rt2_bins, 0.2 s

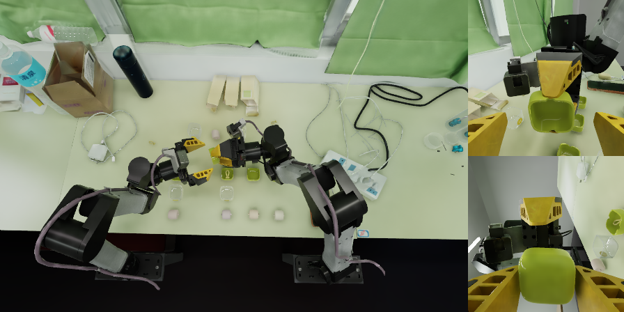R 323 39 159, -13 99 -1, 0 -1 -100, 44. L 314 71 167, 35 -94 1, -94 -35 -3, 78. Camera 70 -26 903, 32 1 -95, 1 -100 -1

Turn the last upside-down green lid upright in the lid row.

0 128 128 128 128 128 128 172 129 123 128 128 128 127 42
